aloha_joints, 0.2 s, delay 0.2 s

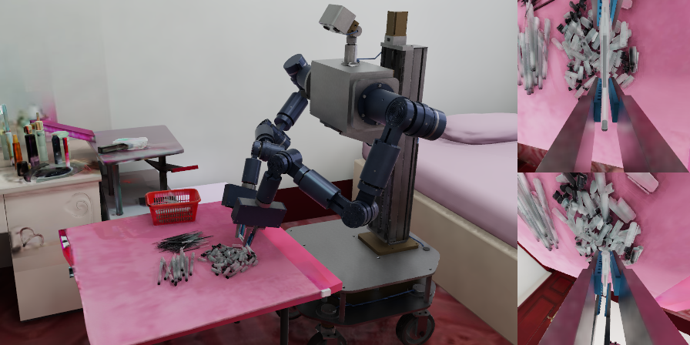R joints 143 -117 12 47 33 -57 -19, 446 102 79, 34 41 -85, -93 -1 -38, 10. L joints -109 -91 141 -102 -10 95 37, 445 178 84, 25 -23 -94, -97 0 -26, 8. Camera 947 1678 908, -32 -88 -34, -94 34 0
[-1.905, -1.594, 2.465, -1.781, -0.182, 1.666, 0.642, 0.09, 2.490, -2.039, 0.201, 0.821, 0.576, -0.995, -0.332, 0.10]

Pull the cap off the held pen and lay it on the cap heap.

[-1.905, -1.594, 2.465, -1.781, -0.180, 1.669, 0.639, 0.00, 2.469, -1.932, 0.203, 0.956, 0.572, -1.027, -0.318, 0.00]
